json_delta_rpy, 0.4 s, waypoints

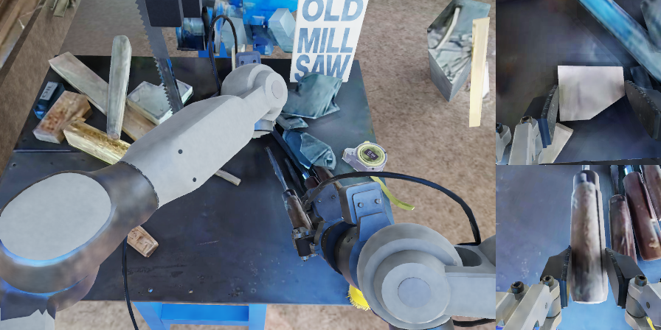R 497 -2 97, 55 18 -82, 30 -95 0, 31. L 799 94 17, 53 3 -85, 5 -100 0, 57. Camera 177 88 710, 59 1 -81, 1 -100 0

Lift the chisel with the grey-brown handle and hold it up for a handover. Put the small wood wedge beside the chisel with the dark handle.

{"right": {"position": {"x": -13.1, "y": -49.7, "z": 29.6}, "rotation": {"roll": 0.0, "pitch": -0.5, "yaw": 12.9}, "grip": 0.00}, "left": {"position": {"x": -27.8, "y": 2.8, "z": 33.2}, "rotation": {"roll": 0.1, "pitch": 0.2, "yaw": -4.7}, "grip": 0.16}}
